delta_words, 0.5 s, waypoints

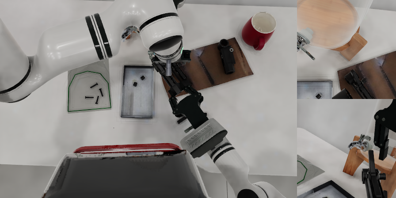R 82 692 236, -42 36 83, 80 -30 53, 30. L 64 615 292, 17 95 26, 99 -16 -4, 45. Camera 796, 0 96 29, 100 0 0

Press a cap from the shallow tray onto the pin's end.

R right 5 down 2 away 6 cw 2 tipleft 1 close 30 L left 12 down 1 near 5 tipnear 3 ccw 20 tipright 5 open 1
